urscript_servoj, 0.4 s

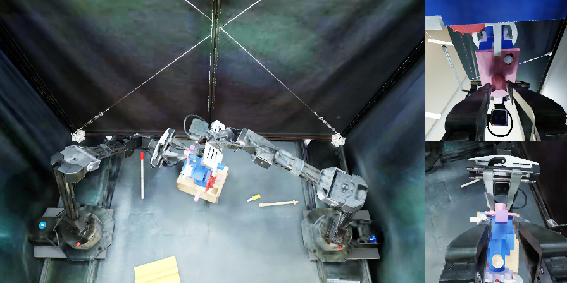R joints -26 12 -23 8 56 -12, 223 53 321, 20 67 -72, 97 -26 2, 24. L joints 59 20 26 -108 93 -42, 234 87 259, -34 -90 26, 94 -35 2, 17. Camera -214 21 1231, 45 -3 -89, 0 -100 3
servoj([-0.4582, 0.2157, -0.3945, 0.1355, 0.9738, -0.2168]) # right
rq_move(150) # right
servoj([1.0349, 0.3515, 0.4616, -1.8788, 1.6225, -0.7245]) # left
rq_move(181) # left

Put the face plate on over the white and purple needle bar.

rq_move(143) # right
servoj([1.0346, 0.3531, 0.4732, -1.8813, 1.6262, -0.7249]) # left
rq_move(246) # left
